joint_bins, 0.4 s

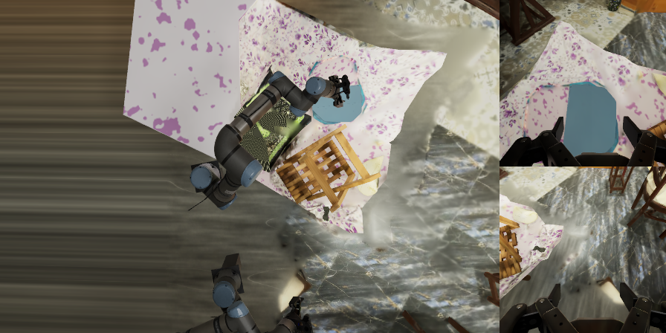R joints -72 -54 -111 -76 82 16, 380 -356 429, 50 2 -87, 1 -100 -2, 88. L joints -54 -118 -76 -48 69 32, 773 577 273, 57 -3 -82, -4 -100 1, 88. Camera 309 280 1967, -3 2 -100, 98 -19 -3

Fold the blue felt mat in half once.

128 128 128 128 128 128 255 128 128 128 127 128 128 255
